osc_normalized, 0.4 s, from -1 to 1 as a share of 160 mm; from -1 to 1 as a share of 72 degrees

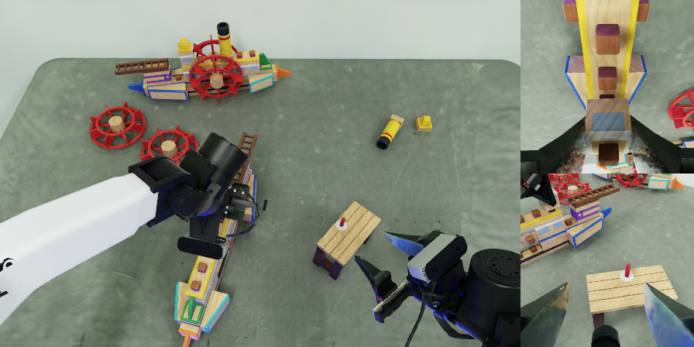R 231 -182 172, 71 55 -45, 61 -79 0, 59. L 353 58 125, 50 -12 -86, 23 97 0, 31. Camera -7 -8 715, 57 0 -82, 1 -100 0

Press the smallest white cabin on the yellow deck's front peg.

[0.000, 0.000, 0.000, 0.000, 0.000, 0.000, -0.36, -0.040, 0.019, -0.089, 0.017, 0.020, -0.009, 0.99]
